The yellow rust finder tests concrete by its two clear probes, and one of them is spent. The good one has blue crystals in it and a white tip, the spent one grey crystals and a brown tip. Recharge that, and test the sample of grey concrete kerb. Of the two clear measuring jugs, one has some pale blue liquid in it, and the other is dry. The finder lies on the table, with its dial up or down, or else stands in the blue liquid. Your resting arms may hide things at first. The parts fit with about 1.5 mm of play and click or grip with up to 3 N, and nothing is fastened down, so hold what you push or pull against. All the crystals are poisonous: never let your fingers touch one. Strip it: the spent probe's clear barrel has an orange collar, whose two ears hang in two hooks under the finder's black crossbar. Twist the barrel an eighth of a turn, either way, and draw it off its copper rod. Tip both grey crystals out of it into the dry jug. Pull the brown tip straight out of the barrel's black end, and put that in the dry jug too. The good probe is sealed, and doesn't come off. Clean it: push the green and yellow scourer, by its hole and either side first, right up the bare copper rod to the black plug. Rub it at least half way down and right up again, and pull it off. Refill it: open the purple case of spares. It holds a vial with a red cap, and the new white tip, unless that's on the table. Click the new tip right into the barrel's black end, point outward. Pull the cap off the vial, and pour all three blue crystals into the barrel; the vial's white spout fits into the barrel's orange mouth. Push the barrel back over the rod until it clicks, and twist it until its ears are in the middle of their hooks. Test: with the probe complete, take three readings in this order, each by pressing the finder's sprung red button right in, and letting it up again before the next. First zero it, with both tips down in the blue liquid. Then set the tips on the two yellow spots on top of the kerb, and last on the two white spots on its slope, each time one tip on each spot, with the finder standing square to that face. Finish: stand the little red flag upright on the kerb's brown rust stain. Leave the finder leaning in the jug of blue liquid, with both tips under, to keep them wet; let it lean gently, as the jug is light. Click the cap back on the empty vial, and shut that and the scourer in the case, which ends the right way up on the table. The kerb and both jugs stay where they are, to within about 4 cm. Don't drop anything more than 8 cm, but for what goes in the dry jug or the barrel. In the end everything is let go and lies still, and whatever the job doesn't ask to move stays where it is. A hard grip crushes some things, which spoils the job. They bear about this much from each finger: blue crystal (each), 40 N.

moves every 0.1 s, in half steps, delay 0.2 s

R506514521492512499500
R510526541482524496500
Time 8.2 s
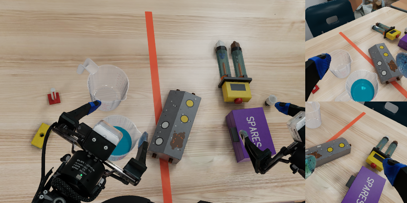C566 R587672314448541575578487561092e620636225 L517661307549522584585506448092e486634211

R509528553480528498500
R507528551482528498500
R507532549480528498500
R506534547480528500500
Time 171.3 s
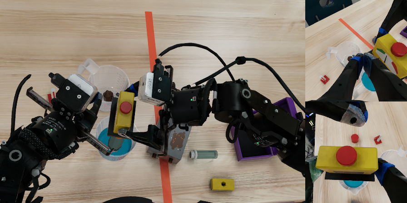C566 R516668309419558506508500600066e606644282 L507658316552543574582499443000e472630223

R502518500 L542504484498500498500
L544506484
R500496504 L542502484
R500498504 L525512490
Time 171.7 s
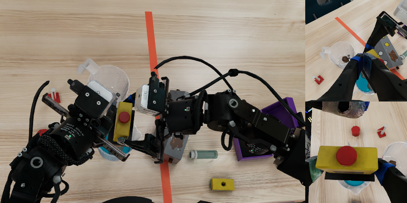C566 R516675308420559506508502600066e606646280 L515659313552544573582499443000e473630222

R500498504 L515522493498498498500
R500498504 L513518495
L504516498
L500516500
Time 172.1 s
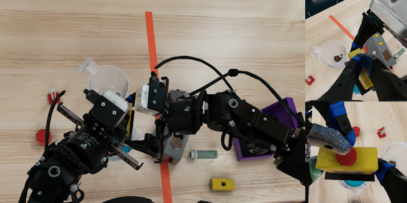C566 R516675308419559506508502600066e606646280 L519663311553545572582497442000e475632222

L500518500
L502510500
L502510500
L502514498
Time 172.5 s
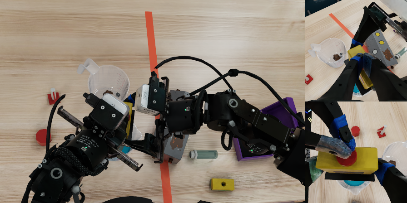C566 R517675308419559506508502600066e606646280 L518665311552544573582497443000e476633221

L502518498
L502518498
R498496500 L500514496
R498494500 L498512496
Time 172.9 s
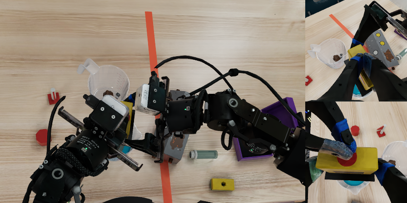C566 R517675308420560506509502600066e606646280 L519666312552543574582497443000e476634222

R498494498 L498512496
R496494500 L499512494
R496494500 L499512494
R496496500 L498512496
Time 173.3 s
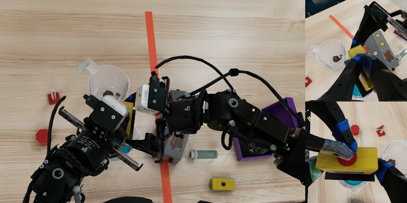C566 R517675308420560506509502600066e606646280 L519666312553542574582497443000e476634222

R498496500 L498510496
R498496498 L498510496
R498496498 L498510496
R498496498 L498508496
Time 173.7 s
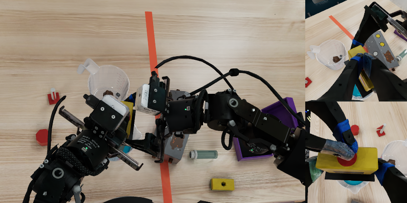C566 R517675309420560506509502600066e606646280 L519666312553542574582497443000e476634222

R498496498 L500508496
L498508496
L500488496
L501470494
L486458501
R504510504 L471454509
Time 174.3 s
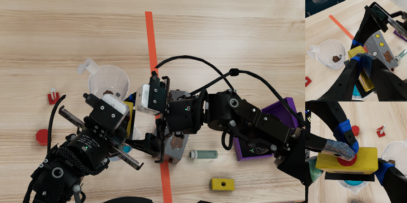C566 R516674308418558505508502600066e606646280 L519664312552544573582497443000e475633222

R510516505499502492490 L446468519
R510516503499502494490 L435482524
R508512503 L435492526
R506480501 L456476542500506504500
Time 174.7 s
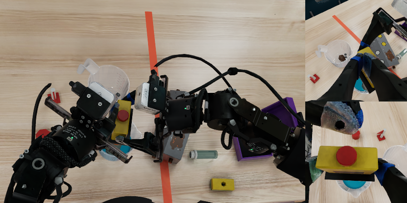C566 R516673308418558505508502600066e606645280 L510660314552545572582496443000e471629224

R504448500 L471460558497512506500
R498432502 L478454562501514508500
R502436500 L520470540497514506500e468468563
R509448495 L558480520494516503500e483488555
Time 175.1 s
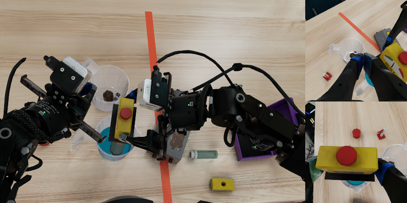C566 R516666308419558505509502600066e606644282 L502657322554550567579496439000e466626233

R509446495 L582484508492520501500
R506462499 L561480510498514498500
R529482487 L566478508500510496500
R557498471 L574484505496510496500
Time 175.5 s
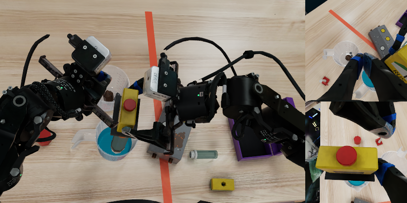C566 R517656307418558505508502600066e609642283 L512657324559557557573494432000e464626243

R570504464 L588484500495514493500
R547502470 L564482504499510494500
R546500478500502504490e544492460 L566480504499508492500
R558500479497502506490e557482447 L574484503495508493500
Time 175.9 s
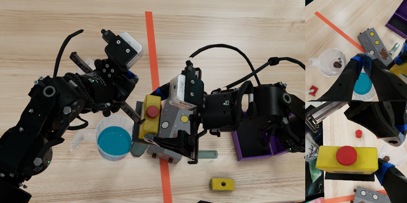C566 R528656303420559506509502600066e618640278 L525657324562560550569489428000e468633250

R574508479496502502490 L588484500495512491500
R552504485 L564482504499508494500
R551504495498502504490 L562482506499506494500
R558504505497504510490 L567482510497506494500
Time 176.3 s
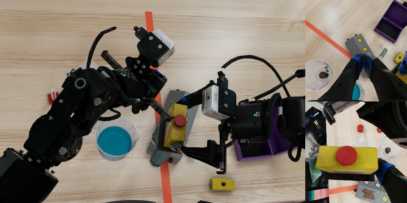C566 R540656300418557508511502599066e629635269 L538656324566561543564483425000e474639259

R575514513495506506490 L581482510495508491500
R553514509496504502490 L559482510499504494500
R546516524496506502490 L557478515498504496500
R545514538497508508490 L564476524498504496500
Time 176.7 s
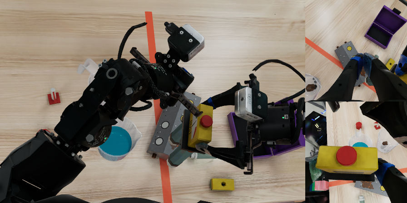C566 R552656302416553509513504599066e636627263 L550655325569562538562478424000e481642268

R555520551495512506490 L576470527499504494500
R543520536496508502490e509478507 L554478519
R526518545498510500490e500492518 L525484510
R519520558498510496490 L506490505
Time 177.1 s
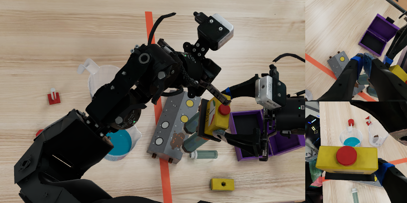C566 R560658310413548513518506598066e638625263 L561653329570562535560476424000e489643275

R518520566498512496490 L504490502
R514516547498510498490 L504490502
R501516534499508494490 L504490502
R491516527499506490490e491502527 L504492502
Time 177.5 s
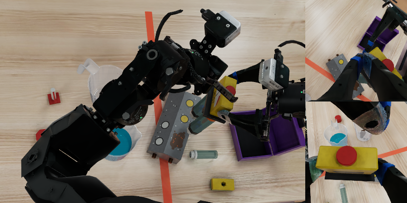C566 R563661321415550520525505597066e636625267 L562652330570563535560476424000e490643277

R487512527499508492490e491498527 L502494500
R492510521499506492490 L502496500
R492510517499504494490
R495508514501504494490
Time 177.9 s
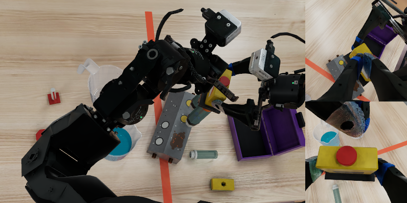C566 R561664326420555523529503596066e634627271 L562652330570562536560476424000e490642277

R495508512501506494490
R497508512499504494490
R493506511498502496490e496494518
R495506510e499490516
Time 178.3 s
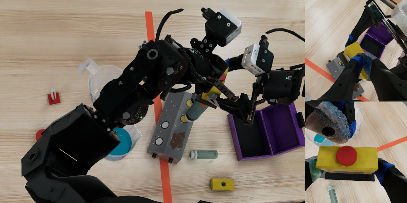C566 R560665328422557525532502595066e633628273 L562652330570562536560476424000e490642277

R499504506
R502504502
R504502502
hold
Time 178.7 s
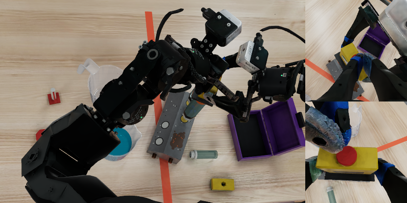C566 R559665330423558525532502595066e633627274 L562652330570562536560476424000e490642277

hold
R502508500500502498490 L500504500
R500512502 L500510500
R498514502 L500516500
R496516498 L500520498
R498516496 L498522498
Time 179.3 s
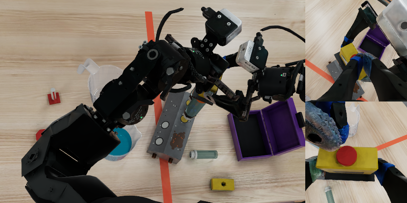C566 R559667331423559527533501594066e632627275 L562652330571560537560476424000e490643277

R500516496 L498522498
R500514496 L498522498
R500508496e503490506 L500522498498502500500
R500506496e504488504 L498516498
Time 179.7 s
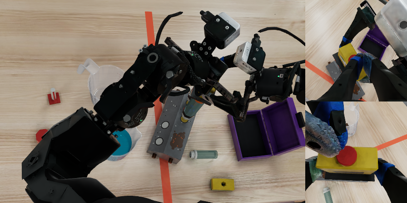C566 R559668331424559527534501594066e632628275 L563654330571560537560476424000e490643276

R500504498 L498512498
R504502502 L498508498
L498508500
L498508500
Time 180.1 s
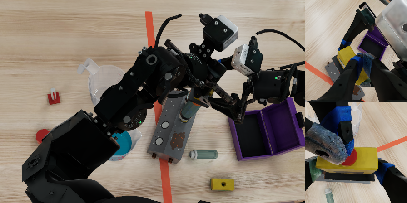C566 R558669330423558526533502594066e632627276 L563655330571560536560475424000e490644275

L498508498
L498504498
hold
hold
hold
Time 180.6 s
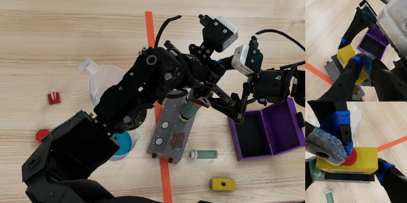C566 R558669330423558526533502594066e632627276 L563656330571560536559475423000e490644275

hold
L500510500
L500518500
L500520500
L500512500
L500510500
L500514500
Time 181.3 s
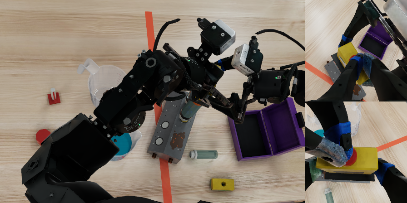C566 R558669330423558526533502594066e632627276 L563659330571560536559475423000e490645274

L498518500
L498520498
L498514498
L498512498
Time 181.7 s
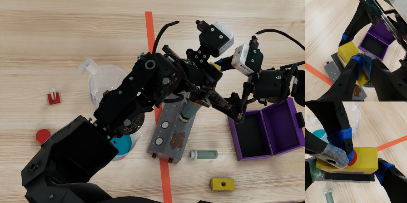C566 R559669330423558526533502594066e632627276 L563660331572559537559475423000e490645273

L496512498
L496512498
L496512496
L496512496
L496512496
L496510496
L498510498
L498510498
L498510496
L498510496
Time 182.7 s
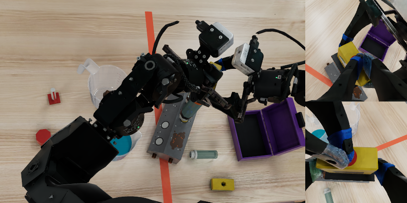C566 R559669330423558526534502594066e632627276 L563660331573558537559475423000e490645273

L498492496
L498472496
L498448498
L504424504
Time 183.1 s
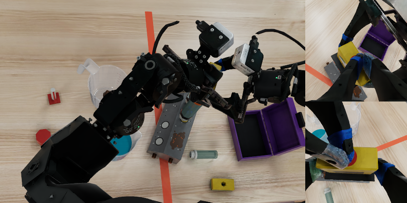C566 R558669330423558525533502595066e632627276 L563660329571561535559475423000e490645274

L493420513503490484500
L478430516501480472500
R516476496493502493490 L454456516497476470500
R531450489485502489490e524454502 L436478516495476469500
